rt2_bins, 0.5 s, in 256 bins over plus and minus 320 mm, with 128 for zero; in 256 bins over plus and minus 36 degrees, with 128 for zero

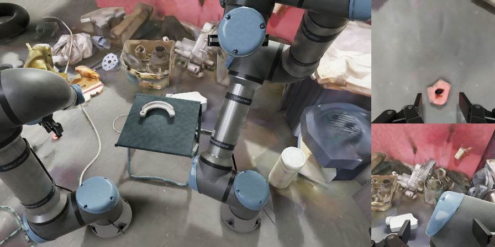R 271 -177 561, 79 -21 -58, -18 -98 11, 88. L 373 536 33, 0 0 -100, -51 -86 0, 57. Camera -341 -3 971, 63 -4 -78, -4 -100 2

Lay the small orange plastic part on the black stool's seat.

0 128 128 128 128 128 128 0 128 128 126 128 128 128 86
